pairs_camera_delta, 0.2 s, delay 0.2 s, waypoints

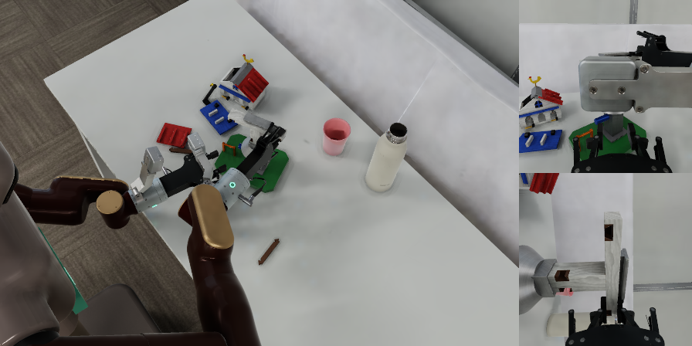R 43 -84 1230, 62 -68 38, 1 -48 -88, 14. L -99 -24 1293, 88 -42 24, 48 77 -42, 36. Camera 1218, 0 -49 -87

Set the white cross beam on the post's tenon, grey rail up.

R: position x=+0 y=+1 z=+2 rotation rx=-0.5 ry=-0.3 rz=+0.1 grip=-14 | L: position x=+0 y=+0 z=+0 rotation rx=+0.0 ry=-0.1 rz=+0.1 grip=+2
